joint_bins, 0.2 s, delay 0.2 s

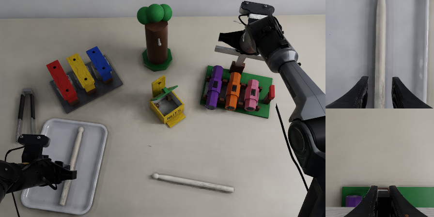R joints 14 120 -99 -16 49 34, 514 -237 152, 48 -11 -87, -23 -97 0, 12. L joints 14 67 -15 -37 33 49, 183 273 64, 32 -24 -92, -14 -97 21, 25. Camera -2 1 856, 41 0 -91, 0 -100 0

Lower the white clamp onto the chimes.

133 116 155 112 111 149 22 128 128 128 128 128 128 69
